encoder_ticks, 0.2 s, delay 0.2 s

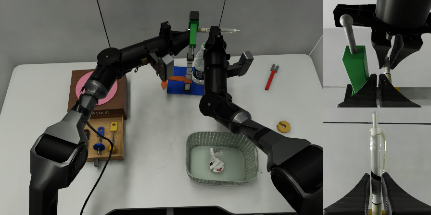R joints 31 117 -81 46 -51 50, 551 -133 313, 99 -7 13, 13 -1 -99, 10. L joints -19 131 -121 84 -48 12, 524 -65 329, 37 -93 1, 2 0 -100, 0. Camera 11 6 880, 48 2 -88, -2 -100 -3
2396,3375,1130,2575,1473,2615,10,1830,3544,673,2999,1500,2181,0

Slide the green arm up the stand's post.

2409,3391,1105,2582,1470,2605,0,1830,3544,678,2999,1500,2181,0
